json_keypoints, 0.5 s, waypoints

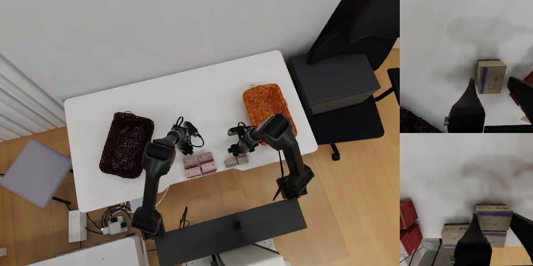R 221 -168 32, 3 3 -100, -1 -100 -3, 51. L 314 101 28, -2 2 -100, -87 -49 1, 58. Camera -56 113 1428, 28 -8 -96, -26 -97 0
{"right": {"points": [217.8, -171.5, 151.5, 221.5, -132.2, 32.7, 220.8, -203.4, 30.5]}, "left": {"points": [316.4, 98.2, 147.6, 279.9, 81.9, 27.9, 348.1, 119.9, 27.4]}}

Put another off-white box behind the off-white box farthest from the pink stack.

{"right": {"points": [217.7, -171.3, 151.3, 221.2, -152.4, 31.9, 220.9, -182.8, 31.0]}, "left": {"points": [320.1, 95.1, 148.9, 284.9, 76.2, 29.2, 352.2, 115.2, 28.6]}}
